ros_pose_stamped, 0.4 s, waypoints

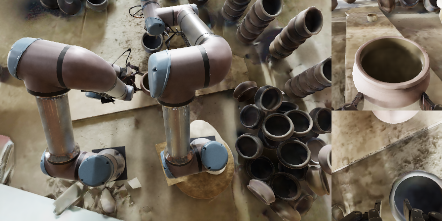R 656 -92 144, -6 -20 -98, 29 93 -21, 39. L 427 33 57, -15 -72 -68, -98 21 0, 88. Camera 77 4 1119, 16 -8 -98, -12 -99 6
right_pose: {position: {x: 0.6563, y: -0.0920, z: 0.1442}, orientation: {x: -0.149, y: -0.983, z: 0.105, w: 0.017}}
right_gripper: {position: 0.0391}
left_pose: {position: {x: 0.4271, y: 0.0330, z: 0.0566}, orientation: {x: 0.574, y: -0.713, z: 0.255, w: 0.312}}
left_gripper: {position: 0.0876}

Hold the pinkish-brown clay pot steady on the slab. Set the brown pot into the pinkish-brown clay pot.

right_pose: {position: {x: 0.6657, y: -0.0921, z: 0.1404}, orientation: {x: -0.149, y: -0.983, z: 0.105, w: 0.017}}
right_gripper: {position: 0.0382}
left_pose: {position: {x: 0.4273, y: 0.0330, z: 0.0568}, orientation: {x: 0.574, y: -0.713, z: 0.255, w: 0.312}}
